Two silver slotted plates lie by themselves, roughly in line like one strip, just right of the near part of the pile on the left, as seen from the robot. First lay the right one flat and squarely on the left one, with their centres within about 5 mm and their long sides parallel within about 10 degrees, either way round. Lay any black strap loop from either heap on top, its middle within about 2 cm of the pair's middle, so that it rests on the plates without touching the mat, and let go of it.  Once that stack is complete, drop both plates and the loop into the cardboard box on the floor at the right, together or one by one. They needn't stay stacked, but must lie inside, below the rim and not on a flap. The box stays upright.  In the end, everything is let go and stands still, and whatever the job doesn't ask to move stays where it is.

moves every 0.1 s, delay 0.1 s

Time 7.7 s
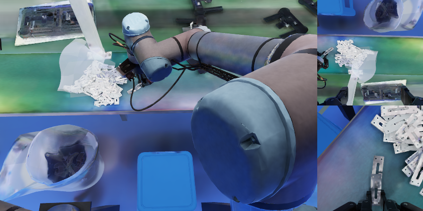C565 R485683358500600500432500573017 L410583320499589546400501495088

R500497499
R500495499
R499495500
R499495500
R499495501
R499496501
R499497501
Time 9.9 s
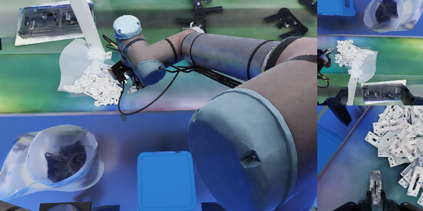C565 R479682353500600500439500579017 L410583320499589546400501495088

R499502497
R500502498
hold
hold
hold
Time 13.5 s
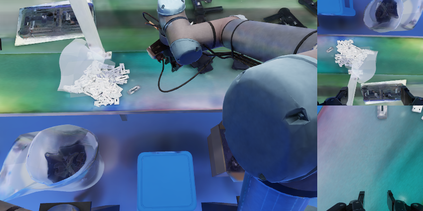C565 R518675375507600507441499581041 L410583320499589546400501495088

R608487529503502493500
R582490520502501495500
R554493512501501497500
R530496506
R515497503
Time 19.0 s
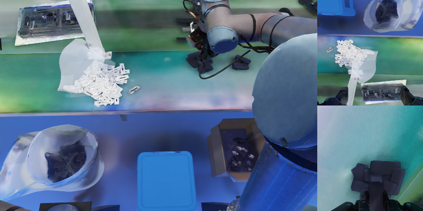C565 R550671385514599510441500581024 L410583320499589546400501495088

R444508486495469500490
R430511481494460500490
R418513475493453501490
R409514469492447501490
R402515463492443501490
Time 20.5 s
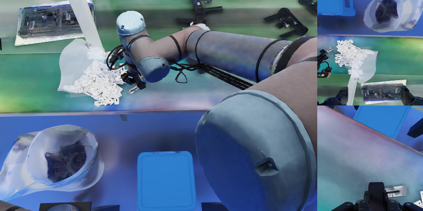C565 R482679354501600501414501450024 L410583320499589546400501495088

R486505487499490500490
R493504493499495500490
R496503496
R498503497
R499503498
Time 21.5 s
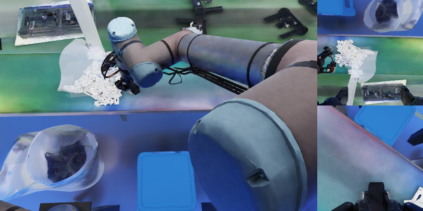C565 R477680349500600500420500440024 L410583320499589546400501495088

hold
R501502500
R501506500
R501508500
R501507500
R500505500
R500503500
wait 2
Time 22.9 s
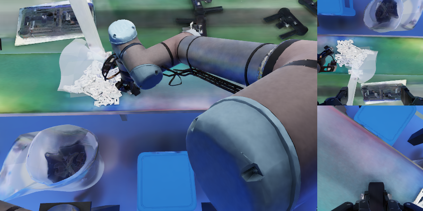C565 R477682349500600500420500440025 L410583320499589546400501495088

R500499500500500500540
R500498500500500500526
R500498500500500500510
R500498500500500500505
R500498501
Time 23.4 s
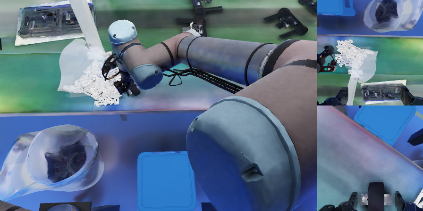C565 R477682349500600500420500440067 L410583320499589546400501495088

R500498501
R500498501
hold
hold
hold
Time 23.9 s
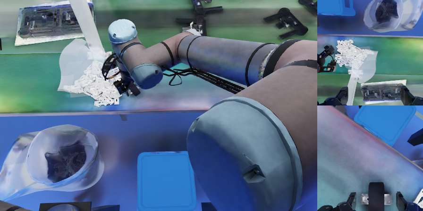C565 R477682349500600500420500440069 L410583320499589546400501495088

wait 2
R499503501
R498509502
R498512502
R498512502
R499510501
R499507500
R499505500
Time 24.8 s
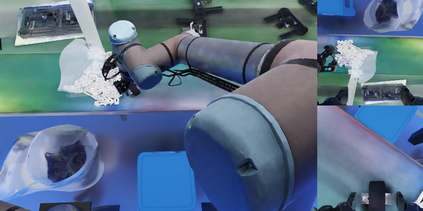C565 R477684350500600500420500440069 L410583320499589546400501495088

R500503499
R500503499
hold
hold
hold
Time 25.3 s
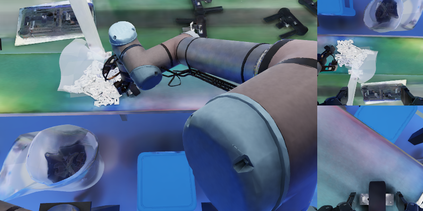C565 R476685350500600500420500440069 L410583320499589546400501495088

R500500499500500500460
R500500499500500500460
R500500499500500500460
hold
R500499500500500500460
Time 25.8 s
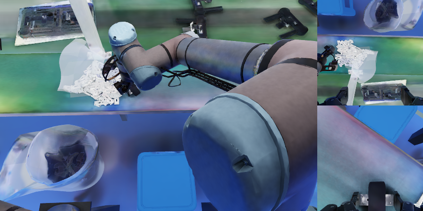C565 R476685350500600500420500440059 L410583320499589546400501495088

R500500500500500500460
R500500500500500500460
R500500500500500500460
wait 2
R500499500
R501493500
R501487500
R501482500
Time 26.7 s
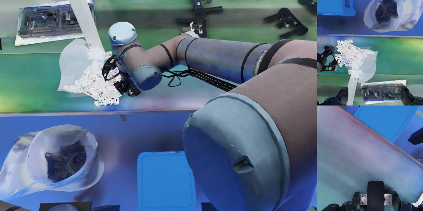C565 R476684350500600500420500440057 L410583320499589546400501495088

R500480500
R499484501
R499488502
R499492502
R499494502
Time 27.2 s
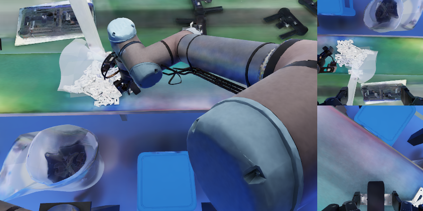C565 R477681350500600500420500440057 L410583320499589546400501495088

R499495502
R499496502
R499496502
R500497501
hold
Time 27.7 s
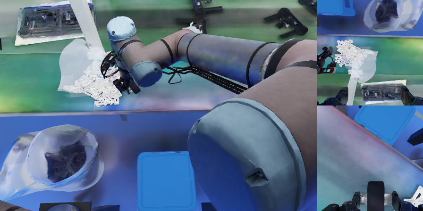C565 R476680350500600500420500440057 L410583320499589546400501495088

hold
hold
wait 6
R505501502500501500490
R518498508500505500490
R539494517500511500490
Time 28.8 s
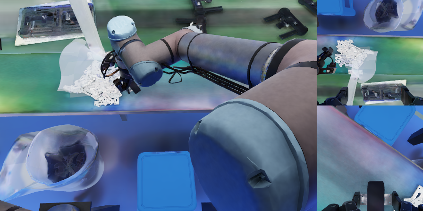C565 R477679350500600500420500440057 L410583320499589546400501495088

R566489527500518500490
R594484534500526500490
R622481537500533500490
R602484529500527500490
R620483525500532500490
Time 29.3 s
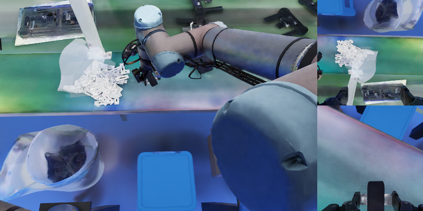C565 R498676358500600500410500457057 L410583320499589546400501495088

R638482517500537500490
R613485511500531500490
R634484503500538500490
R649484490500543500490
R621488489500536500490
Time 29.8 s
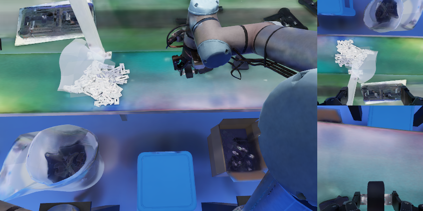C565 R535672364500600499400500490057 L410583320499589546400501495088

R636488475501542500490
R599491478501531500490
R615491464501538500490
R627492448500544500490
R603494454500537500490
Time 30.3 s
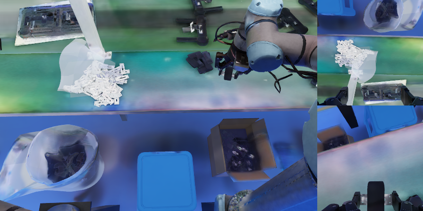C565 R573668358500600500404500529057 L410583320499589546400501495088

R611495439500543500490
R609498426500547500490
R585499438500538500490
R585501426500542500490
R578503418500544500490
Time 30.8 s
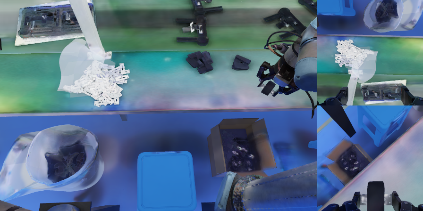C565 R606667341500600500426500568057 L410583320499589546400501495088

R575506409500547500490
R567508405500548500490
R556510408500546500490
R543511416500543500490
R532510428500537500490
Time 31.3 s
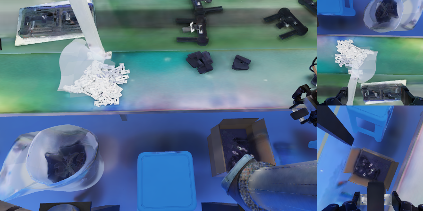C565 R628669315500600499465501594057 L410583320499589546400501495088

R522509442500530500490
R514507458500522500490
R508505474500514500490
R504503485500508500490
R502501493500504500490
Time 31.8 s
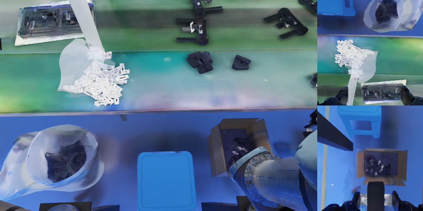C565 R635671298500600499494501600057 L410583320499589546400501495088

R501500497
hold
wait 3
R501502501
R504508503
R508518506
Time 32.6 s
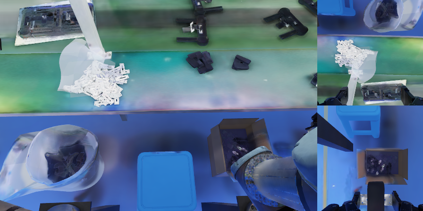C565 R635672297500600499496501600057 L410583320499589546400501495088

R513530511
R516543514
R518555517
R517567518
R514578517
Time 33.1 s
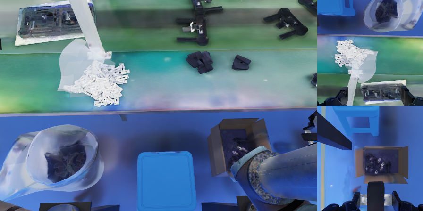C565 R639681300500600499496501600057 L410583320499589546400501495088

R509586515
R503592512
R495595508
R488595504
R481592499
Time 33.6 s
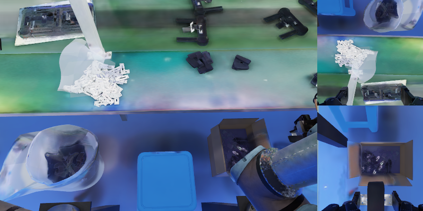C565 R642706305500600499496501600057 L410583320499589546400501495088

R475586495
R471579491
R470569489
R471558488
R474546489
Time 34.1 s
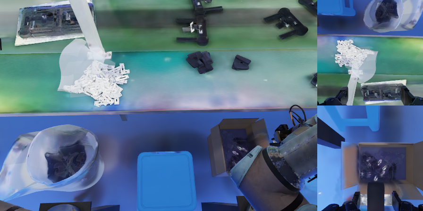C565 R635731303500600499496501600057 L410583320499589546400501495088

R480533491
R486521494
R491512497
R495507498
R497503499
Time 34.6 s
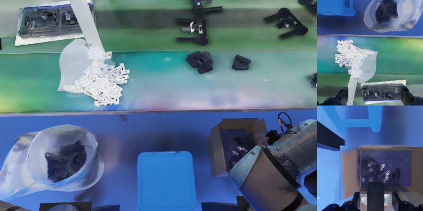C565 R630741301500600499496501600057 L410583320499589546400501495088

R498502500
R498501500
hold
hold
hold
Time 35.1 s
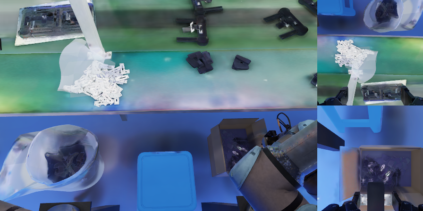C565 R629741301500600499496501600057 L410583320499589546400501495088

R500500500500500500532
R500499500500500500532
R501499500500500500532
R501498500500500500532
R501492499500500500531
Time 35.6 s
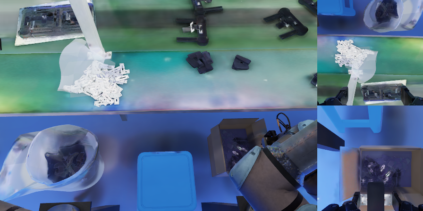C565 R629741301500600499496501600065 L410583320499589546400501495088

R501486497501500500514
R501481496
R501484496
R501488497
R501493498
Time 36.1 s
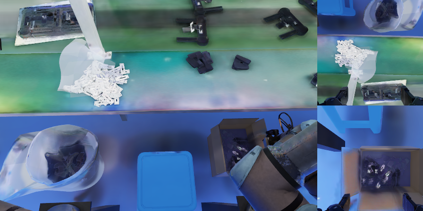C565 R629738300499600500496500600088 L410583320499589546400501495088

R501496499
R501498499
hold
hold
hold
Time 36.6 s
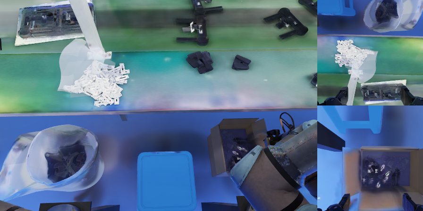C565 R629737299499600500496500600088 L410583320499589546400501495088

hold
hold
hold
hold
hold
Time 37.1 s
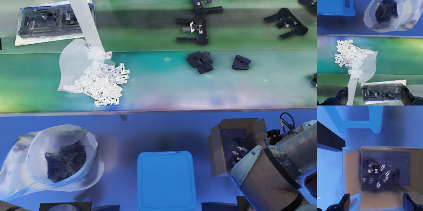C565 R629737299500600500496500600088 L410583320499589546400501495088

hold
hold
hold
hold
hold
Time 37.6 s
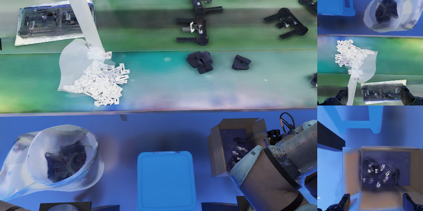C565 R629737299500600500496500600088 L410583320499589546400501495088

done
